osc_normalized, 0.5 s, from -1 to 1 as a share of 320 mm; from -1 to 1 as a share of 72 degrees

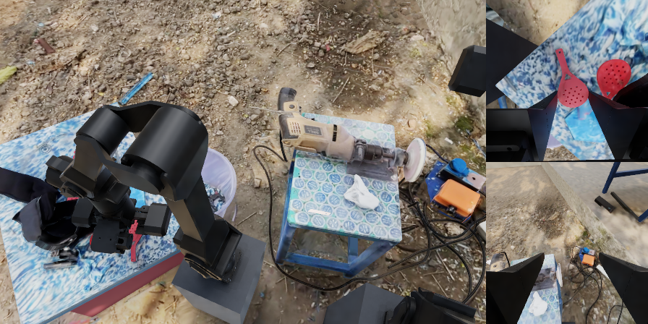R 351 -168 278, 76 0 -65, 1 -100 2, 86. L 3 384 -39, -4 0 -100, -26 97 1, 46. Camera -131 70 639, 48 19 -86, 38 -93 0

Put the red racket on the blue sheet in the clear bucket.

[0.000, 0.000, 0.000, 0.000, 0.000, 0.000, -1.00, 0.107, -0.011, 0.219, 0.031, 0.005, -0.104, 0.05]
